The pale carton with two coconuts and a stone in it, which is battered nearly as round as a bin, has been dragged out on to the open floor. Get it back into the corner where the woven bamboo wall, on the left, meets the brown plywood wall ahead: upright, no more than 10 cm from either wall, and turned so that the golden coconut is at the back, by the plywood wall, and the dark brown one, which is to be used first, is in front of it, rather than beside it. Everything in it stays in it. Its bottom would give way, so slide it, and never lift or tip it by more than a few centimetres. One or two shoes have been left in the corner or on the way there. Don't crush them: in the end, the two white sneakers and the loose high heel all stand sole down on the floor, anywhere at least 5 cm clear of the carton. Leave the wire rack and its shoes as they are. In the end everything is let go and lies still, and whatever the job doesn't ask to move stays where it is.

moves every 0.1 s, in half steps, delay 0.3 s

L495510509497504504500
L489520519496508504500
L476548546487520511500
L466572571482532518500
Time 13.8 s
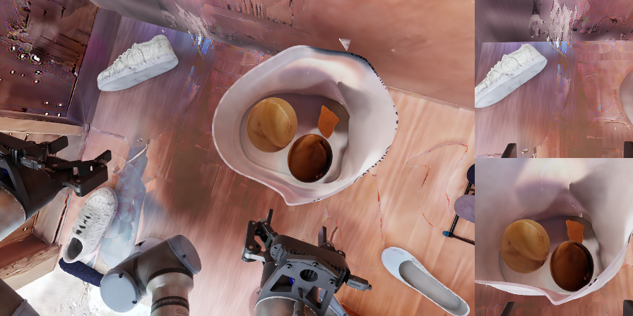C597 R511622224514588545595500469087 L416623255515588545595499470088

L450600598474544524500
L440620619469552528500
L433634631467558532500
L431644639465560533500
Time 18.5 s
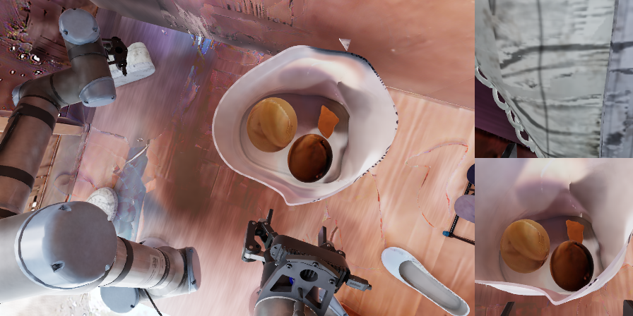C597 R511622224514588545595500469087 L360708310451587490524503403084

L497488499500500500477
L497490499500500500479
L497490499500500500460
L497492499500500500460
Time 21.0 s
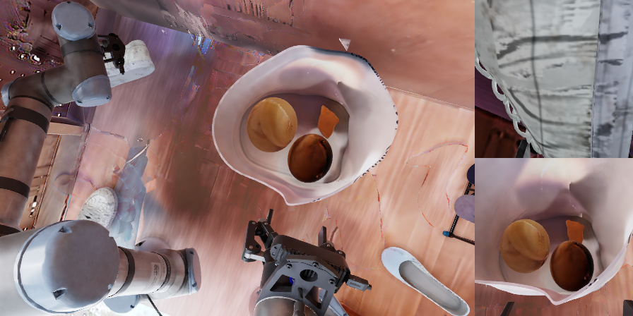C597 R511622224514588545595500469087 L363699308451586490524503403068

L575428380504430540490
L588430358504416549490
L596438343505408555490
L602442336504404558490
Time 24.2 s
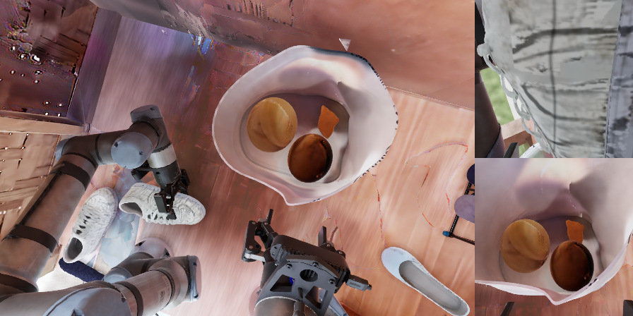C597 R511622224514588545595500469087 L432707204515544411521586546086

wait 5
L500500504
L498500510
L496500520
L495500531
L494500546
L492498555
L489498563
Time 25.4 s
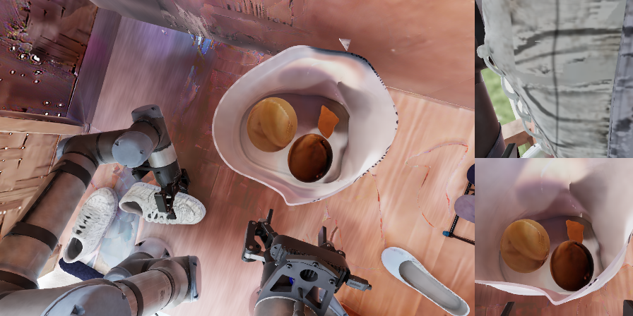C597 R511622224514588545595500469087 L432707204514543411521587545087

L489498568
L488498566
L489498563
L492498551
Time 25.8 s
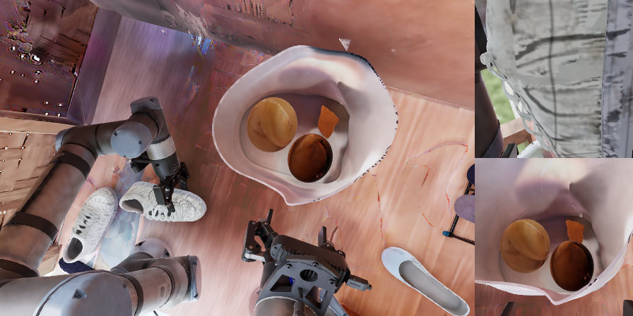C597 R511622224514588545595500469087 L431706210514543411521587545087

L493498539
L495500527
L497500517
L498500510
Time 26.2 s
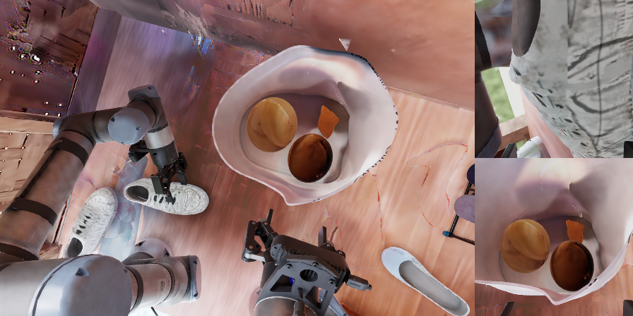C597 R511622224514588545595500469087 L430706217514543411521587545087

L499500507
L500500504
hold
hold
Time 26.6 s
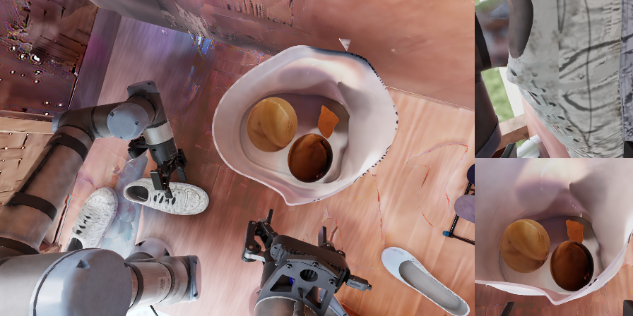C597 R511622224514588545595500469087 L430706219514543411521587545087

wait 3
R511500495496502502500 L498488505
R522498489493504504500 L496476511
R552496474483510511493 L502442521502494508500
R579492461474514515493 L509414531504490516500
R611490445461520521487 L528384533507478541500
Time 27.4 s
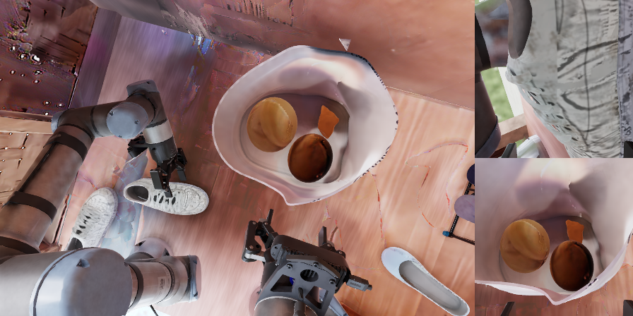C597 R512622224514588545595500469087 L430706220514543411521587545087

R634488433453524528487 L547362532510466562500
R650486424448528530486 L570350524514452587500
R660486418445530534487 L584344516517442603500
R664484417445530534485 L596342508520432613500
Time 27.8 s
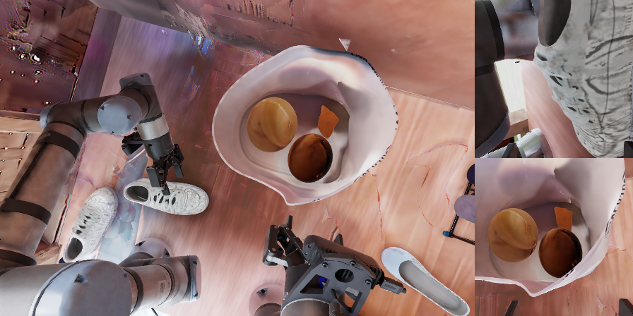C597 R520621220512593535593502464081 L430697223515545412512587547087

R668484415444530535487 L600342504522424616500
R668482415444530535485 L604342502522416616500
R669482414444532535487 L606342501524412615500
R659484419447530533487 L607342500525406610500
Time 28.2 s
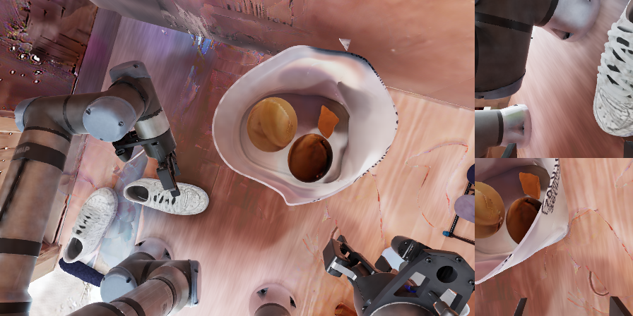C597 R539620210502599511588503452068 L440679226513557419467580550087

R648486425451528531489 L607340500526402607500
R619488439461522524492 L607340500529396604494
R594490451470518520493 L607338500531392599494
R560494468479512512500 L607338500532388596478
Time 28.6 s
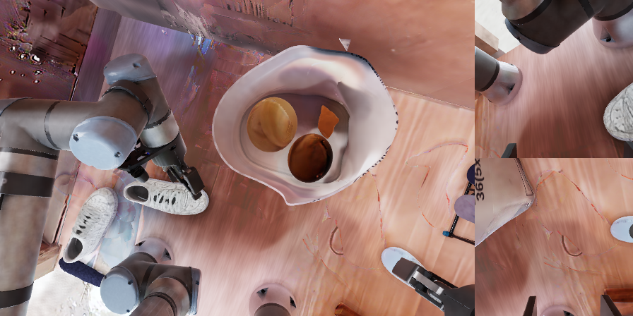C597 R559618201489599488581502441055 L452661227510570429420547536087

R537496480488506508500 L610336501534384590478
R520498490493504504500 L616348500536378587469
R511498495 L625360501539374583470
R505498497 L641392501541368578477
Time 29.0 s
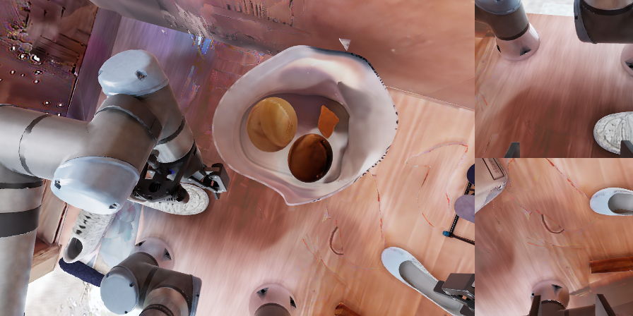C597 R571617194479595476575500434048 L464643227506581441400507500082

L658424504542362575483
L677458506544356570492
L693484507548350565500
L709502508550344560500
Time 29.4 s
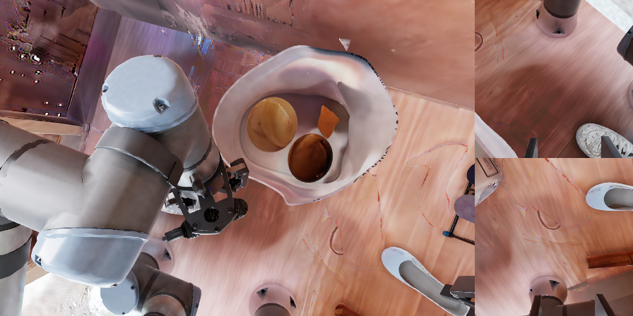C597 R573617193477594474575500433048 L477627228501589455413479456054

L720516507553338554500
L726528506555336549500
L731536506557332543500
L711550503554346536500
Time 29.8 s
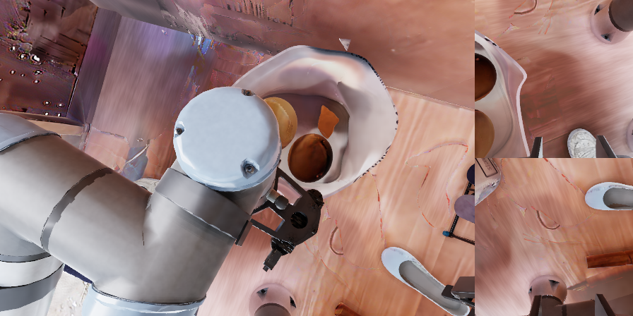C597 R573617193477594474575499433048 L493624229497595468448472419048

L692564501550360529500
L653568498542388522500
L615568497532416515500
L574554497522446509500
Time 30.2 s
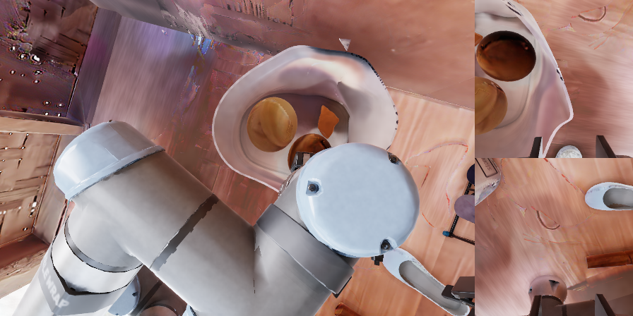C597 R573617193477594474575499433048 L512627230494598483497482402048

L541536497513470505500
L521522497505486502500
L510512497503494501500
L504506498
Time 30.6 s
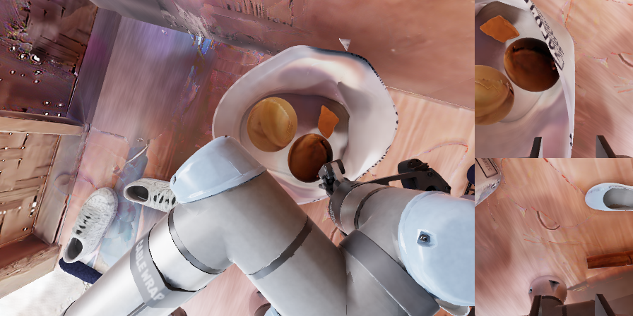C597 R573617193477594474575499433048 L527634230491599494535498406048

L501504497
hold
hold
hold
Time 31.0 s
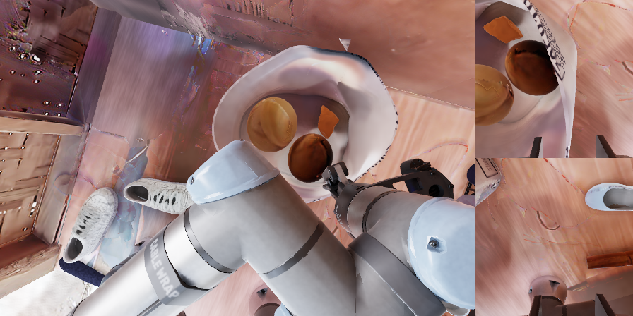C597 R573617193478594474575499433048 L529636230491599495539499408048

hold
hold
hold
L498506501
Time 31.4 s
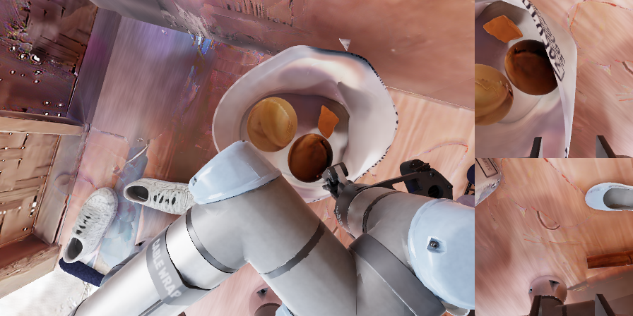C597 R573617193477594474575499433048 L529636230490599495539500408048

L498514501
L496534500
L494550501
L494564501
L491572500
L493564499
L493554499
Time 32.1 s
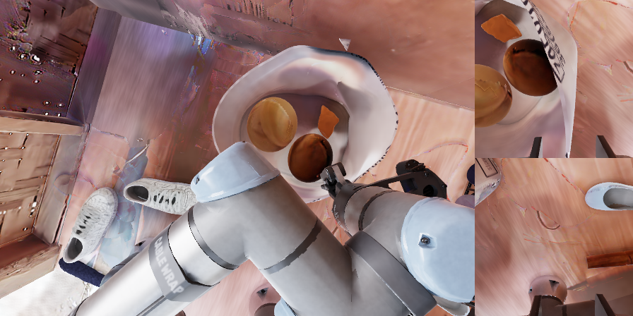C597 R573617193477594474575499433048 L529640230490599495539500408048

L496536500500498500485
L498522501500498500485
L498512501500498500486
L498506501
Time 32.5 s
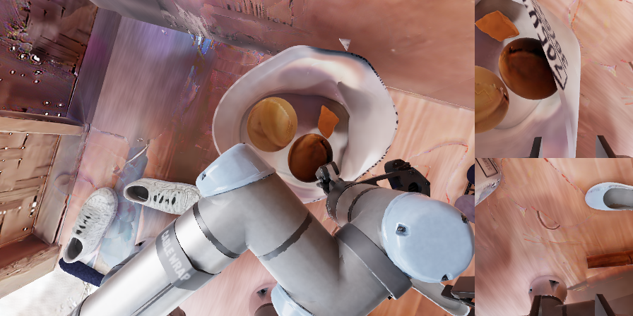C597 R573617193477594474575499433048 L528647229490599495539500408048

L498502501500500500495
hold
hold
hold
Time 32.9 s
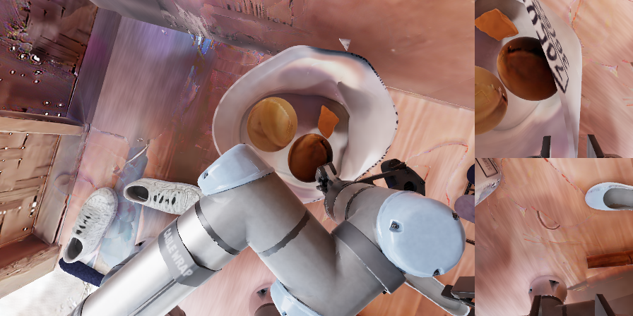C597 R573617193477594474575499433048 L528650229490599495539500408034

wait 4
L502500499500500500488
L502500499500500500488
L500500500500500500479
L500498500500500500479
L500498500500500500481
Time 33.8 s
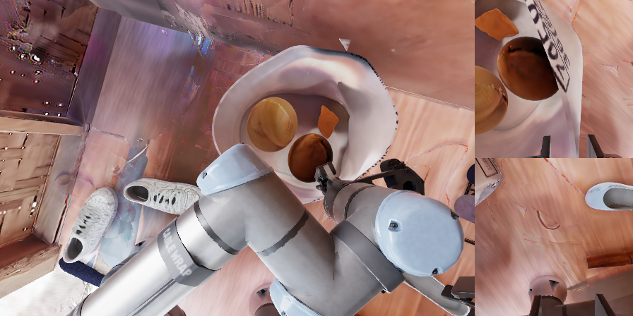C597 R573617193477594474575500433048 L528650229490599495539500408034

L500496500500500500484
L500492500500500500485
L500490500500500500487
L501486502502500499488
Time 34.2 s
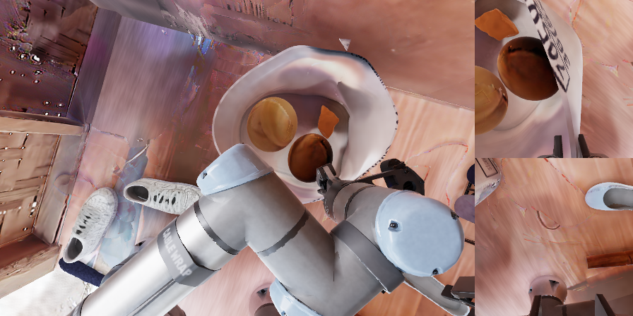C597 R573617193477594474575500433048 L528649229490599495539500408014

L503482501502500499488
L503484501
L503486501
L503490501
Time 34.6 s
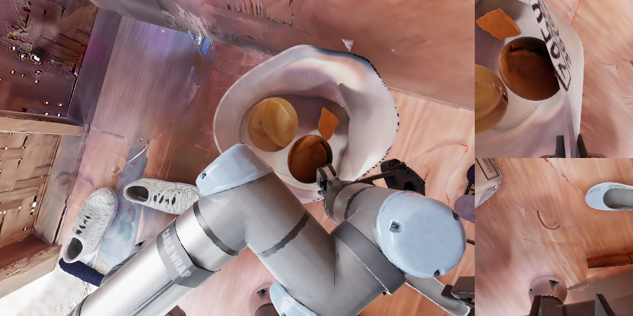C597 R573617193477594474575500433048 L527649229490599495539499408012

L501494502
L501496502
hold
hold
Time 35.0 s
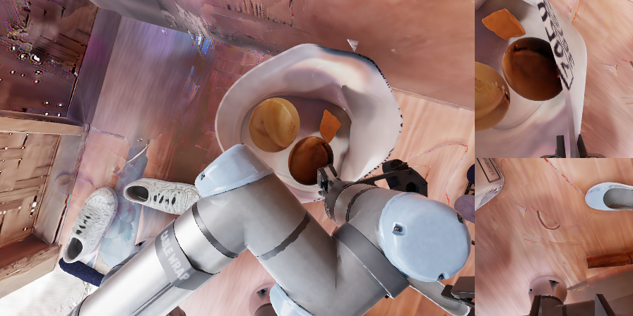C597 R573617193477594474575500433048 L528647229490599496539500408012

hold
L494500496500502500490
L487502495500506500490
L471502490500512500490
L456504484500518500490
L433504477500526500490
L416504475498534501490
